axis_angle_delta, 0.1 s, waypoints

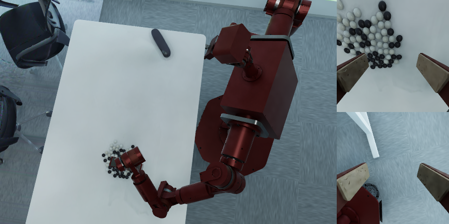R 426 -398 -266, 32 3 -95, -2 -100 -3, 74. L 552 490 93, 1 1 -100, -99 -16 -1, 74. Base. Camera 372 429 1371, 8 -20 -98, -92 -38 0

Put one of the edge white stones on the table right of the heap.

right position: 0.0 -0.1 0.0
left position: 0.0 0.0 0.1; rotation: 0.47 -0.72 -0.51 0.3
base: 0.9 -0.4 -0.8
